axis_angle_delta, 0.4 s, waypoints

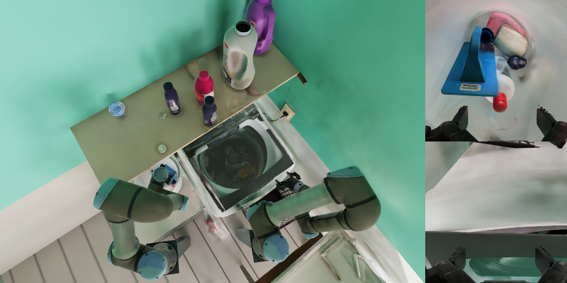R 365 -482 219, 56 27 -79, -44 90 -1, 88. L 463 308 276, 19 28 -94, -83 56 0, 88. Camera 146 -8 1750, 32 -4 -95, -12 -99 0

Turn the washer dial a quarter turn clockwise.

right position: 0.0 0.0 1.6; rotation: -0.28 0.95 -0.15 3.2; gripper: 8.8
left position: 0.0 0.0 0.0
